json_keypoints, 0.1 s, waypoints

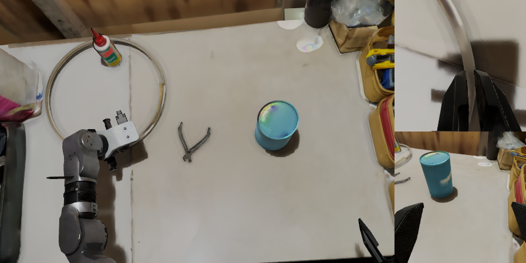R 169 -276 192, 90 37 -24, 38 -92 -1, 82. L 342 253 25, 23 -29 -93, -92 -37 -12, 6. Camera 152 -4 858, 25 10 -96, 1 -100 -10
{"right": {"points": [61.2, -320.7, 221.1, 149.4, -228.8, 193.0, 188.2, -323.3, 191.5]}, "left": {"points": [313.7, 287.5, 136.8, 329.8, 247.7, 24.0, 354.0, 257.5, 27.0]}}

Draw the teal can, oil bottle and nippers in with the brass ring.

{"right": {"points": [61.2, -320.6, 221.2, 149.3, -228.7, 193.2, 188.2, -323.2, 191.8]}, "left": {"points": [282.0, 283.3, 134.4, 299.0, 243.9, 21.9, 317.5, 251.1, 23.9]}}
